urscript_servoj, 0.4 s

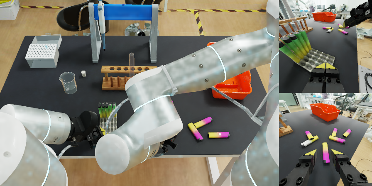R joints -87 24 -26 129 -130 -25 -121, 539 -104 53, 56 -48 -68, -67 -74 -2, 41. L joints 80 76 68 117 61 96 -11, 550 138 20, 31 -64 -71, -90 -43 -1, 0. Camera 66 24 859, 63 -2 -78, -2 -100 1
servoj([-1.5158, 0.4169, -0.4500, 2.2517, -2.2741, -0.4350, -2.1200]) # right
rq_move(130) # right
servoj([1.3926, 1.3265, 1.1888, 2.0375, 1.0600, 1.6743, -0.1947]) # left
rq_move(255) # left

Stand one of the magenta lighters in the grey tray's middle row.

servoj([-1.5430, 0.3767, -0.4589, 2.2647, -2.2868, -0.4494, -2.1103]) # right
